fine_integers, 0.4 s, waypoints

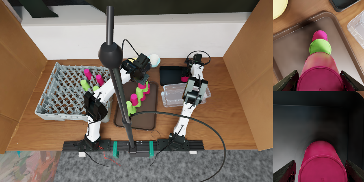R 526 -416 72, 43 -1 -90, -3 -100 -1, 55. L 362 -61 243, 37 -25 -89, -56 -83 0, 47. Camera -180 -34 1010, 51 1 -86, 0 -100 -2
52638,-41627,7172,30608,-461,6995,5514,36189,-6114,24300,28028,-8562,6635,4687

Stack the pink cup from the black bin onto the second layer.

53241,-41815,10347,30323,-417,7692,3660,35975,-5935,27910,27415,-8353,7671,5966
